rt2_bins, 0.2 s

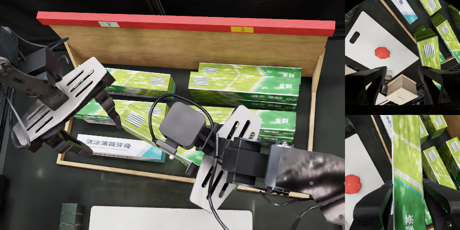R 105 -120 237, 23 54 -81, 90 -44 -3, 33. L 120 24 300, -18 -18 -97, 71 -71 0, 52. Camera -17 -214 850, 29 22 -93, 6 -98 -21

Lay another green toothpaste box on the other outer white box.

0 121 157 130 129 127 100 148 128 128 128 128 128 128 2
